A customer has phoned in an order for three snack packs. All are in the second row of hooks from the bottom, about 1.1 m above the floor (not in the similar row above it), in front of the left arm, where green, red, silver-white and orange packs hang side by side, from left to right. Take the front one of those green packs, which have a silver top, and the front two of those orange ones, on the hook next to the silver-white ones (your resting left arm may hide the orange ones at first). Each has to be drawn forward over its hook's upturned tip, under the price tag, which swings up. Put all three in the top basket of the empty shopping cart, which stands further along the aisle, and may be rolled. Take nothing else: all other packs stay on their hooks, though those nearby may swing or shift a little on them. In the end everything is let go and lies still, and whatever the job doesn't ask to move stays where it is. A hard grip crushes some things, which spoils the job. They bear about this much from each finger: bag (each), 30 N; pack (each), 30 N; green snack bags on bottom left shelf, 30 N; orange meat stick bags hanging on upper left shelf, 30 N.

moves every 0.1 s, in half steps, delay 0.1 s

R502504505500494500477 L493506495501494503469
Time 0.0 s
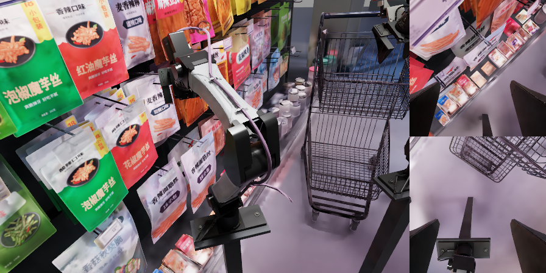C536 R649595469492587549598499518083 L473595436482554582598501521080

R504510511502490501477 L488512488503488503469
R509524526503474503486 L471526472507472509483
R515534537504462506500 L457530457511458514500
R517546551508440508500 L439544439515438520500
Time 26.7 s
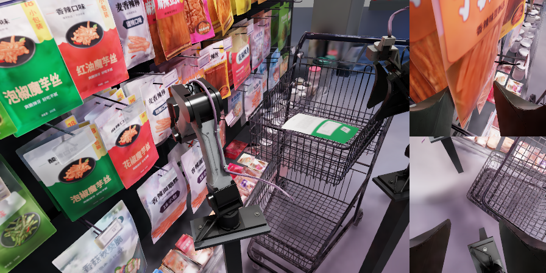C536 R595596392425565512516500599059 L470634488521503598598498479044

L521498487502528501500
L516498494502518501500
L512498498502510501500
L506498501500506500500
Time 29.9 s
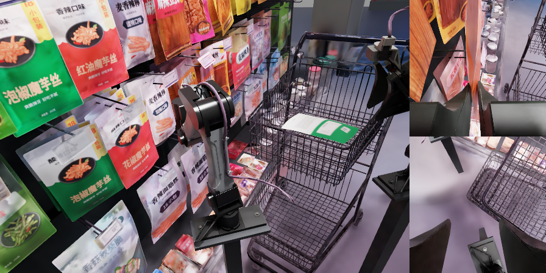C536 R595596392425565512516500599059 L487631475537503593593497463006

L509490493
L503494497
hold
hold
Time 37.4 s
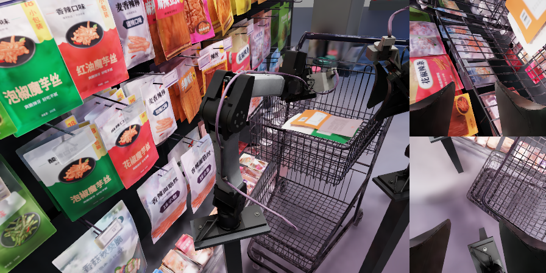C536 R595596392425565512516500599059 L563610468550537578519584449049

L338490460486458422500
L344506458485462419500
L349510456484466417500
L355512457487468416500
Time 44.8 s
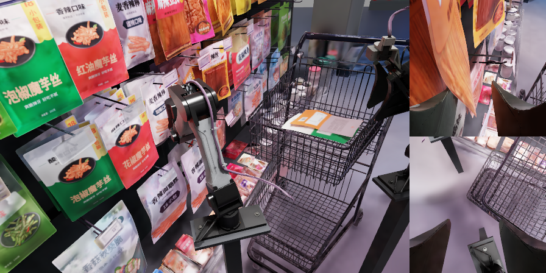C536 R595596392425565512516500599059 L474637491531502595595498469040

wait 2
L499500506
L500500511
L499498513500500500490
L499492513502500501490
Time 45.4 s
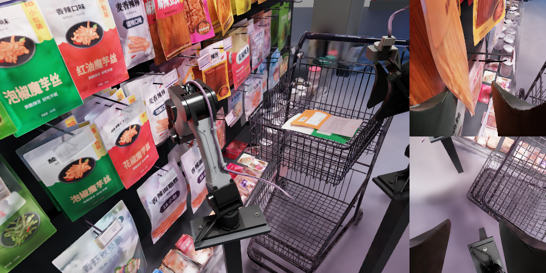C536 R595596392425565512516500599059 L474638491531503595595497469036

L499486513504500502464
L499484513504500502469
L499484513504500502487
L502482512506500502492
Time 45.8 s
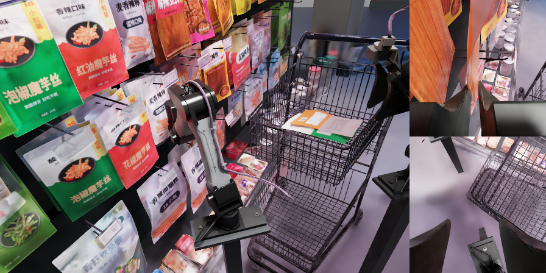C536 R595596392425565512516500599059 L473639491530504595595496470008

L500482511506500502493
L500484509504500502493
L503484499
L507484488
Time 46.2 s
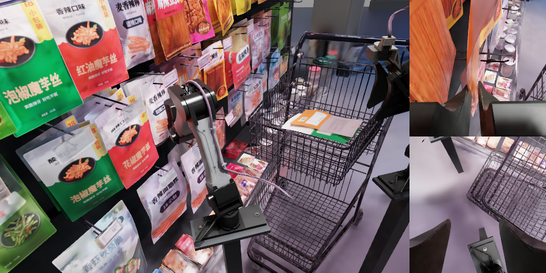C536 R595596392425565512516500599059 L473638492530503595595497470007

L518484479502506501493
L530484472502510501493
L539482467502512501493
L542478464504514502493
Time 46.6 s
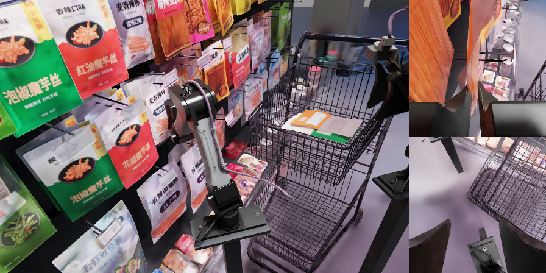C536 R595596392425565512516500599059 L475638490533503594594496467007

L540474467504510502493
L540472469504508502493
L539468471504506502493
L538466473506506502493
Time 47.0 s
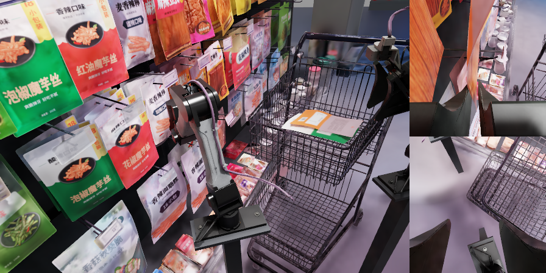C536 R595596392425565512516500599059 L478638487535504594594495465007

L538464473507504503493
L537462475507504503493
L541460472507504503493
L540466469507502503493
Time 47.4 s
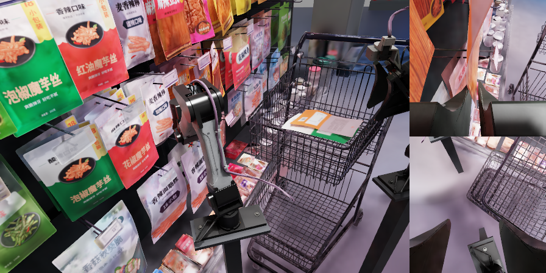C536 R595596392425565512516500599059 L483635485537504593593496463007

L538474468
L535480469
L523484477
L512488483
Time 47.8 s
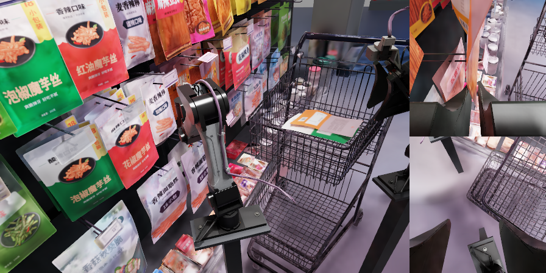C536 R595596392425565512516500599059 L488633482539503592592497461007

L504490486
L504490486
L504490486
L502490490
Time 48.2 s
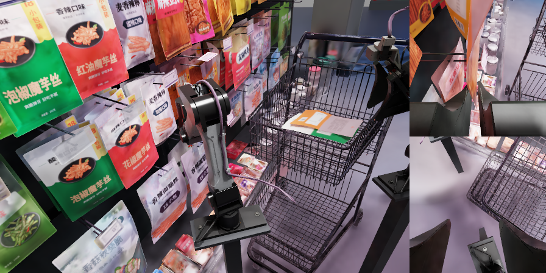C536 R595596392425565512516500599059 L488632481538502593593497462007

L502494494
hold
hold
hold
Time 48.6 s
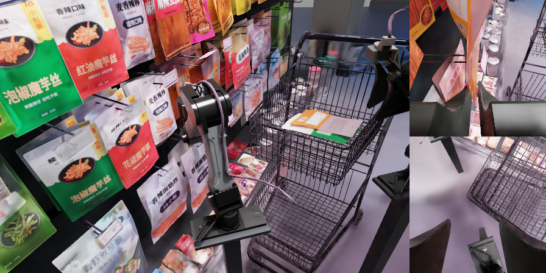C536 R595596392425565512516500599059 L489632480537502593593498463007

hold
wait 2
L510500491
L522500485
L545498472
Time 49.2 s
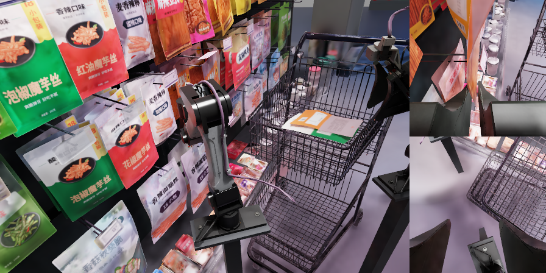C536 R595596392425565512516500599059 L491632478538502593593498462007

L561498461
L568478464505500509493
L568460473507502518493
L567422492516504538493
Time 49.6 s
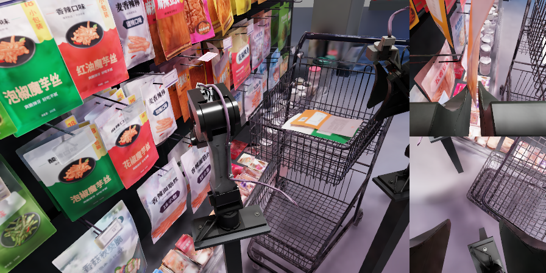C536 R595596392425565512516500599059 L503629472541502591591501459007

L567394505525508552493
L574366519535512565493
L579342528546514575493
L599360523548516580493
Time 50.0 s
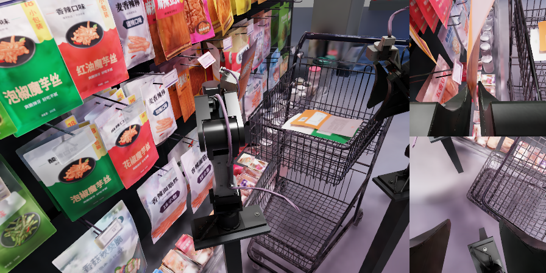C536 R595596392425565512516500599059 L522611471551508586579534450007

L611384520548518584493
L624422517547518588493
L630446517547518588493
L635478520542516588493
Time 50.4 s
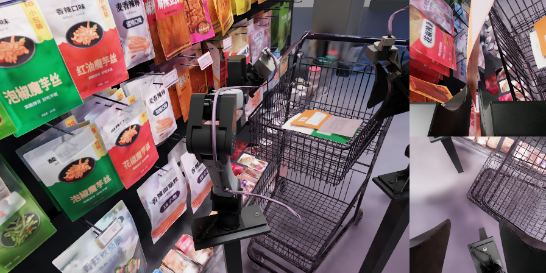C536 R595596392425565512516500599059 L543600470561512579552569450007

L635500520540514587493
L636512524539514585493
L636514529537514581493
L623542543529512574493
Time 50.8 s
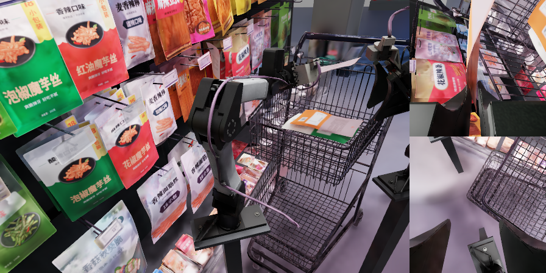C536 R595596392425565512516500599059 L569603470564527572509591459007

L612568553522508564493
L589602565511504550493
L576622570500502539493
L563632575494502528493
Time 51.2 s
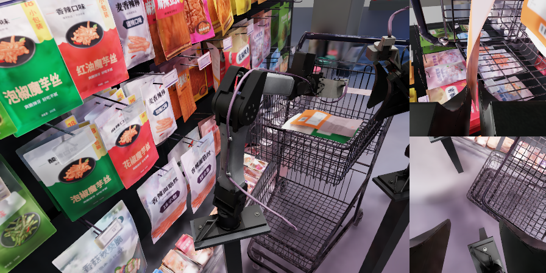C536 R595596392425565512516500599059 L586619477558541570478591465007

L561630576493500521493
L554618567492500514493
L547606562492500509493
L536580548496500505493
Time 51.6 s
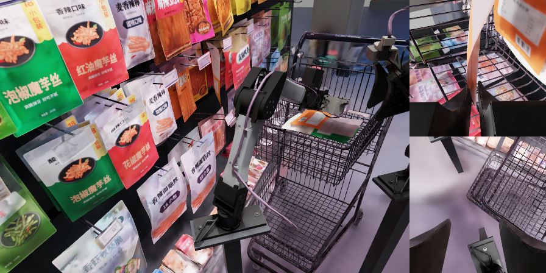C536 R595596392425565512516500599059 L594640486554551567468586460007

L525560537497500501493
L516550529
L513548525
L512550523
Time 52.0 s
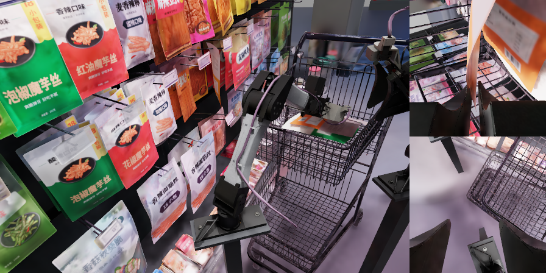C536 R595596392425565512516500599059 L597647489553551567467586460007

L508552521
L505542518
L504530517
L503524514
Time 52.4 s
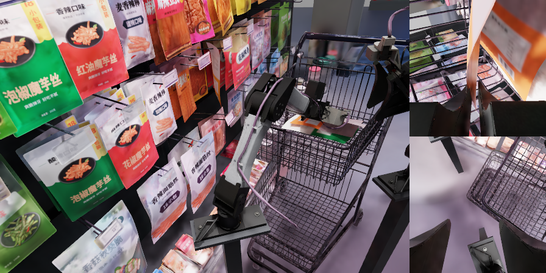C536 R595596392425565512516500599059 L598651490553551567467586460007

L503522514
L503524514497500501540
L503526514497500501540
L502522510497500501531
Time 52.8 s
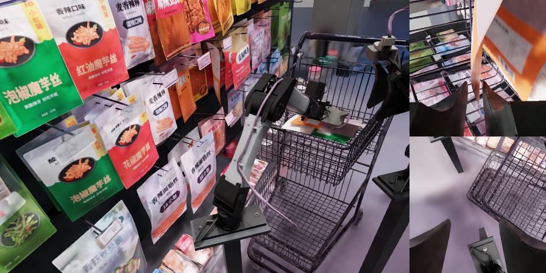C536 R595596392425565512516500599059 L598652490553551567467586460045

L501514507497500501505
L499502506
L498498504
L497502503
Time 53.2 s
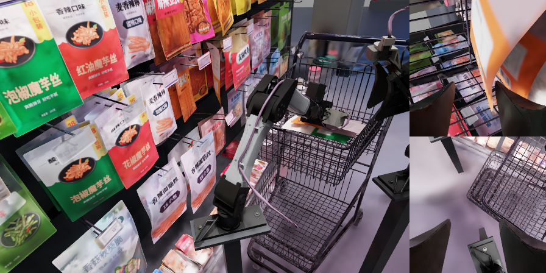C536 R595596392425565512516500599059 L599654491553552567467586460049

L497504501
L497504501
hold
hold
